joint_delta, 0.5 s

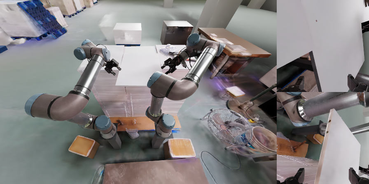R joints 49 -94 76 -25 -65 -68, 339 -242 59, -22 76 -62, -17 59 79, 88. L joints 80 -104 92 -68 -137 194, 331 151 53, -25 -69 -68, -23 -64 74, 88. Camera -340 -4 567, 66 -2 -75, -2 -100 1

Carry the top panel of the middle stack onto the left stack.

R514485545467511511460 L491495538462494495460
